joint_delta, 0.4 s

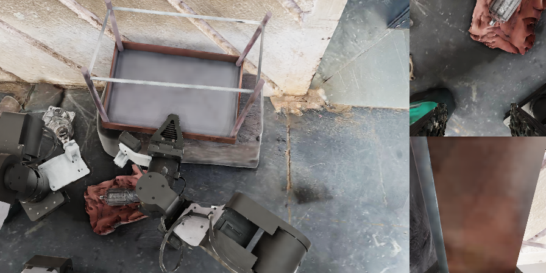R joints 59 101 37 68 63 -87, 327 14 205, 99 -9 4, -5 -9 99, 28. L joints -2 58 65 -87 -1 48, 159 231 204, 19 3 -98, -75 -63 -17, 51. Camera -55 -81 963, 42 3 -91, 7 -100 0

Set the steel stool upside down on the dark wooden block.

R500547477570505504472 L500500500500500500501
